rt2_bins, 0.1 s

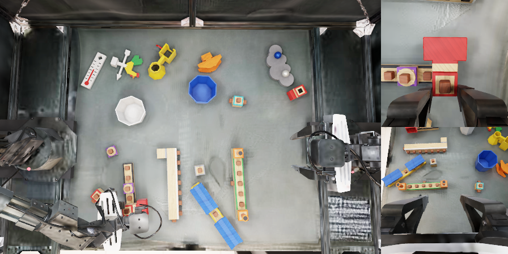R -6 -235 272, 0 57 -82, 100 0 0, 55. L -185 205 62, 3 -17 -98, -99 -11 -1, 30. Camera -8 10 864, 10 -1 -100, 1 -100 1

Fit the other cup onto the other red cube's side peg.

0 128 128 128 128 128 128 22 128 128 127 128 129 129 183
